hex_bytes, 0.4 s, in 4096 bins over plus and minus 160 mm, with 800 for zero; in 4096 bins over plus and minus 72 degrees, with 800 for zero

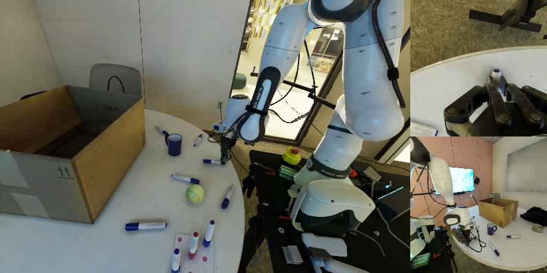R 165 536 643, 1 100 0, 8 0 -100, 17. Camera 553, 7 53 85, 99 -14 0

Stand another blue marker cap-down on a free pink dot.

7F28E26188017FE7FCFFE
